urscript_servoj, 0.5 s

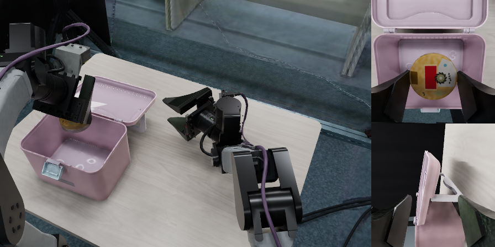R joints 33 147 99 42 -33 81, 480 219 96, 41 91 -8, 5 -11 -99, 68. L joints 32 76 69 -48 18 22, 290 364 190, 63 3 -78, 6 -100 1, 69. Camera -120 -113 771, 62 30 -73, 44 -90 0
servoj([0.5680, 2.5667, 1.7339, 0.7369, -0.5823, 1.4222]) # right
rq_move(56) # right
servoj([0.5550, 1.3253, 1.2112, -0.8432, 0.3116, 0.3878]) # left
rq_move(54) # left

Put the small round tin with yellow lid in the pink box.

rq_move(58) # right
servoj([0.5749, 1.3322, 1.0043, -0.6317, 0.3195, 0.4036]) # left
rq_move(85) # left
